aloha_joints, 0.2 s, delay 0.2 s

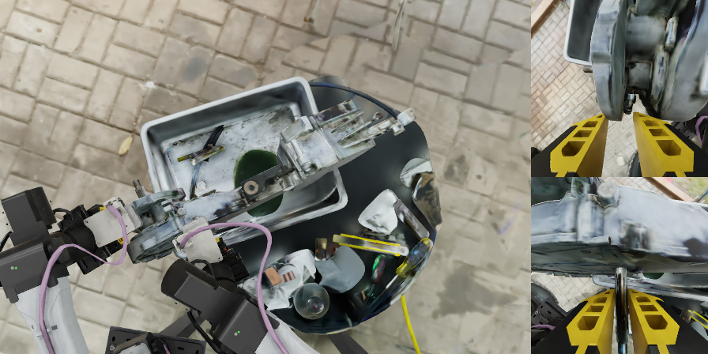R joints 66 107 101 -53 18 25, 237 153 223, 49 32 -81, 58 -81 2, 16. L joints 32 80 82 -83 23 81, 248 326 237, 33 -26 -91, -77 -63 -10, 31. Camera 241 48 1193, 14 2 -99, 15 -99 0
[0.553, 1.389, 1.436, -1.452, 0.403, 1.419, 0.33, 1.151, 1.860, 1.767, -0.932, 0.313, 0.429, 0.16]

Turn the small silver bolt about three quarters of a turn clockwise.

[0.550, 1.443, 1.484, -1.472, 0.394, 1.456, 0.45, 1.149, 1.875, 1.767, -0.931, 0.305, 0.455, 0.00]
